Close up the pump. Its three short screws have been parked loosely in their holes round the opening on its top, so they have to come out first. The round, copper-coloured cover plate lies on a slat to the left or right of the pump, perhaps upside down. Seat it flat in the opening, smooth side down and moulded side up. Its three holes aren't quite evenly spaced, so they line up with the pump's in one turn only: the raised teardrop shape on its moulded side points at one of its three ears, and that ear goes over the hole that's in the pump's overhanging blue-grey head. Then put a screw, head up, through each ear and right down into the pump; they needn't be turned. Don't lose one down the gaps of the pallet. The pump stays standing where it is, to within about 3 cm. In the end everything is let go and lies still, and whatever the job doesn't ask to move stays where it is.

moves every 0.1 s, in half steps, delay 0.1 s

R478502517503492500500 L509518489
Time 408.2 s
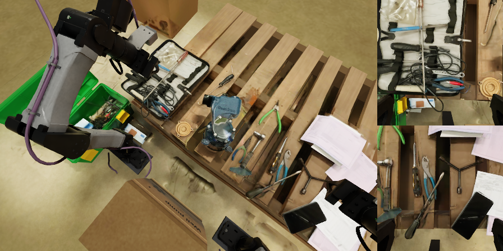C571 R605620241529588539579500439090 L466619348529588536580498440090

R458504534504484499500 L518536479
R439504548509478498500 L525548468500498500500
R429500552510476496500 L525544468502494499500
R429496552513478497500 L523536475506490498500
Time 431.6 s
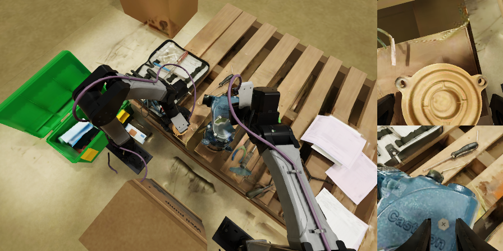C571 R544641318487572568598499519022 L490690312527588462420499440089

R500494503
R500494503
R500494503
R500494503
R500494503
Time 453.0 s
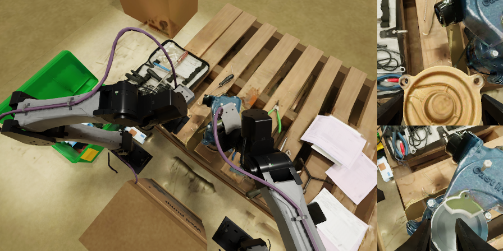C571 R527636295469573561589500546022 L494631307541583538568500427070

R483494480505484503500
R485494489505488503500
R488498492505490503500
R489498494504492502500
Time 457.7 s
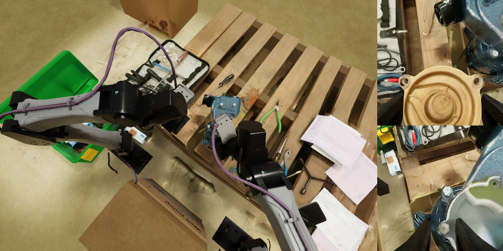C571 R525645291462571559584500554022 L494631307541583538568500427070

R500502500
R499500498
R499500498500500500492
R500500500500500500492
R500500500500500500487
R500500500500500500490
R500500500500500500492
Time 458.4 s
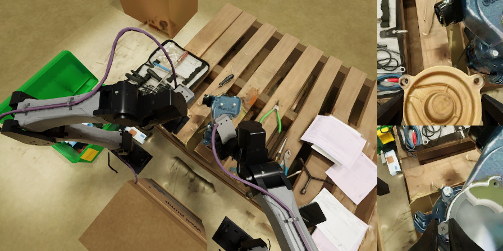C571 R525645291462571559584500554009 L494631307541583538568500427070

R500500500500500500493
R500500500500500500495
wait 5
R500490500
R500482500
R500470500
R500458500
R500448500
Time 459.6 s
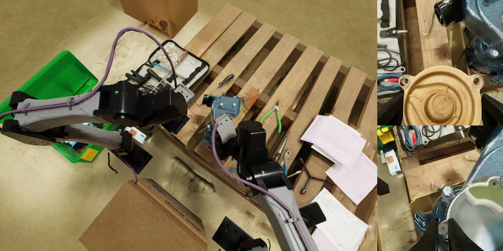C571 R525644291462571559584500554009 L494631307541583538568500427070

R502446499
R522452486496506498492
R543460473493512498492
R564470457489518496492 L516500497
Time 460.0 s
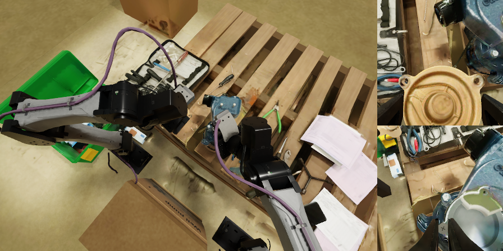C571 R525637291462571560584500554009 L494631307541583538568500427070

R581476453488524495492 L532502494
R582484451486524493492 L545502490
R584490450486526493492 L562494488
R585496449483526493492 L576484486502498490490
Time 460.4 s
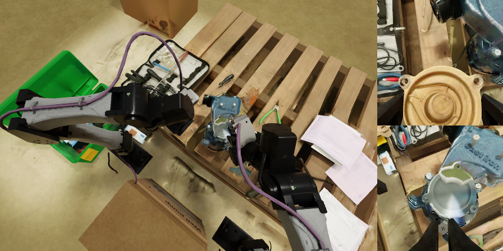C571 R536633285469573561590501544009 L497635306537585537568503427070

R585498449482524492492 L582478487504498489490
R577502451482522492492 L589480486504496489490
R567500455483520493492 L593482485504496489490
R564494457486518493492 L597484484504496489490
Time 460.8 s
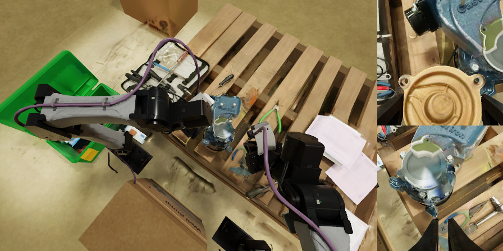C571 R549633278478578559595501533009 L508636304536586537567503426070

R546492468490514495492 L573482489504496489490
R540490473492512494492 L572482488504496489490
R536490477492510494492 L574482488505496490490
R538488477492510494492 L585484484505496490490
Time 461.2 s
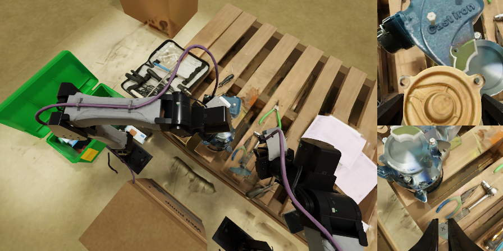C571 R556633274483580557597502526009 L520637301537585538568503427070

R532488482495508494492 L565488489503496492490
R525488483496506495492 L552488492505496493490
R519490486496506495492 L544484493505496493490
R519490486496506495492 L546484492505498493490
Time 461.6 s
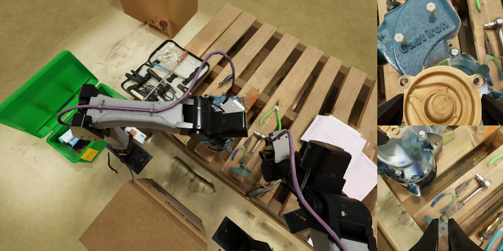C571 R560632272486582556597501523008 L530638300538584538568503427070

R515488490497504497492 L532492494503498495490
R512488492 L519496497
R509488495 L511494498503498495490
R507488496 L511496498503498495490
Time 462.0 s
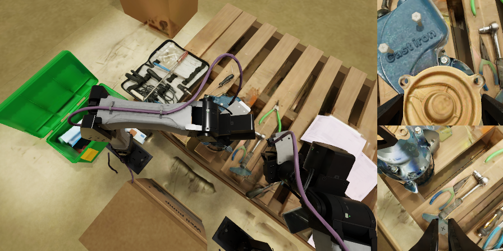C571 R561632271487582555598501521008 L534639299538584539568503427070

R507488496 L509500498
R507488496 L507506499
R507488496 L504510499
R507488496 L503512497
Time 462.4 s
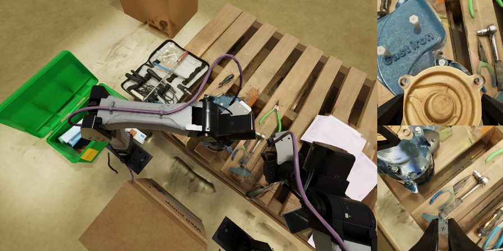C571 R561632270487582555598501522008 L535639299539584539568502427070

R506492498 L503510497
R505498496 L504508499
R503502497 L504506499
L504504499
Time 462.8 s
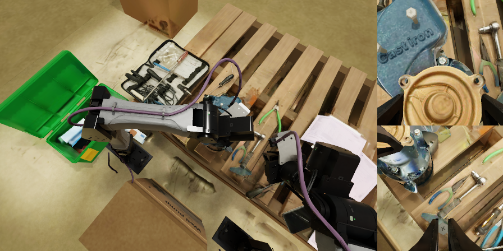C571 R561631270488582556598500521008 L535642299538584539568502427070

L504502499
hold
L503496497
L502496499
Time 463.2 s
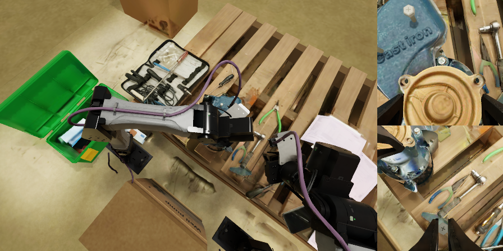C571 R562631270488582555598500521008 L535643299539584539568502427070

L502496499
L502496499
L502494499
L502494499
L502494499
L502494499
L502494499
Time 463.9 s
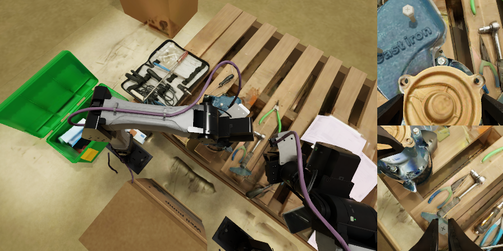C571 R562631270489583555598500521008 L535643299539584539568502427070

L502496499
hold
hold
hold
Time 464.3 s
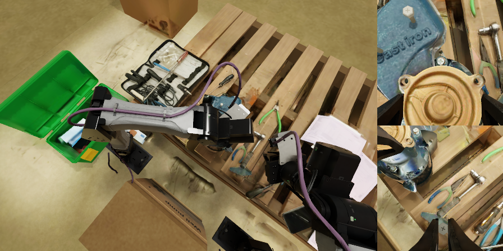C571 R562631270489583555598500521008 L535642298539583540569502427070

hold
L499500498
L496502498
L496504498
L494504500
L494500500
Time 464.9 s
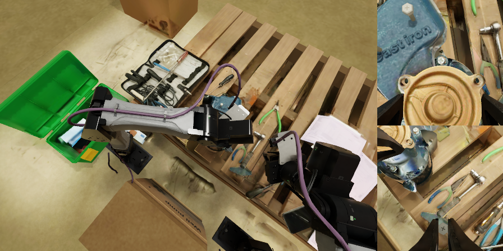C571 R562631270489583555598500521008 L535643298539583540569503428070

L496498498499502498490
L494498500
L496498498
L495498497
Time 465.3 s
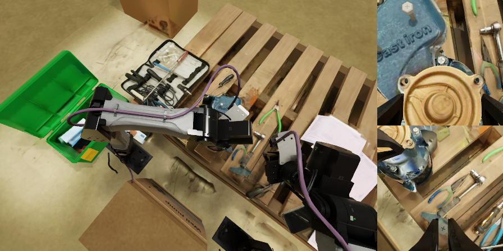C571 R562631270489583555598500521008 L535644298539583541569503428070

L495498497
L496498498
L496498498
L495498497
L496498498
L496498498
L496498498
L496498498
L496498498
L495498497
L495498497
L495498497
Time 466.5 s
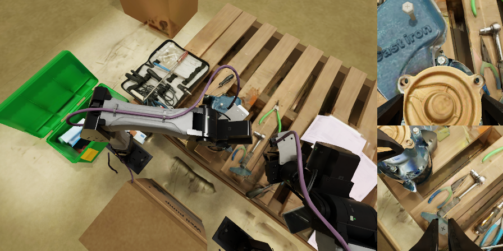C571 R562631270489583555598500521008 L535644298540582541569503428070

L495498497
L495498497
L495500497
L496502498
L496502498500504500490
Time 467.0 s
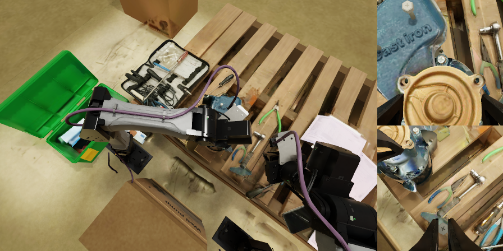C571 R562631270489583555598500521008 L535644298540583540569502428070

L497500500
hold
hold
hold
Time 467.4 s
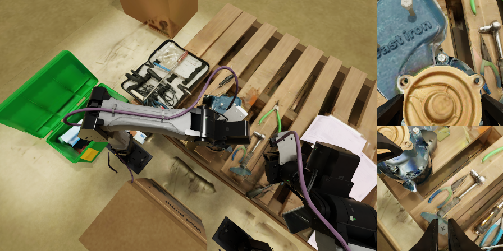C571 R562631270489583555598500521008 L534645298540582540568502427070

hold
hold
hold
hold
